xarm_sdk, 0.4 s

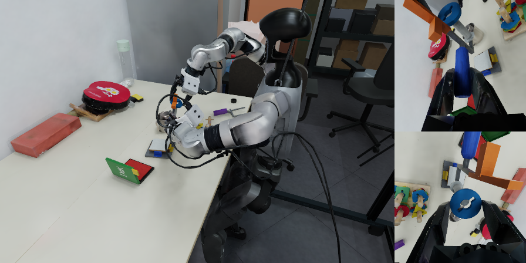R 315 89 222, 39 21 -90, 80 40 44, 44. L 296 194 193, 59 -71 -38, -59 -6 -81, 20. Camera -16 792 627, 28 -77 -57, -94 -35 0
right.set_servo_cartesian([315.4, 89.3, 222.2, 153.6, -0.9, 117.0])
right.set_gripper_position(457)
left.set_servo_cartesian([295.8, 193.9, 192.7, -115.0, -27.1, -128.3])
left.set_gripper_position(205)

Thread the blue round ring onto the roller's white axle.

right.set_servo_cartesian([319.9, 88.6, 218.9, 161.2, -9.6, 119.0])
right.set_gripper_position(257)
left.set_servo_cartesian([296.2, 194.5, 192.7, -115.0, -27.2, -128.2])
left.set_gripper_position(79)
